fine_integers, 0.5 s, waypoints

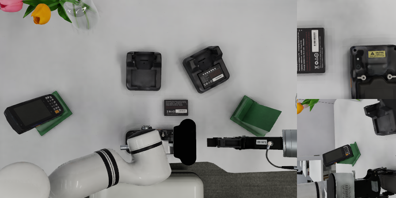R 264 -161 186, 3 91 -41, -1 -41 -91, 56. L 260 -2 34, 0 0 -100, -100 2 0, 55. Camera 296 -4 878, 10 -1 -99, -3 -100 0
26384,-16107,18622,-19965,298,-219,5578,25997,-188,3365,-22018,22405,-29,5456

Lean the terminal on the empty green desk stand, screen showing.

26382,-15531,18409,-19965,298,-212,5570,26151,18,6174,-22181,22633,-428,1356
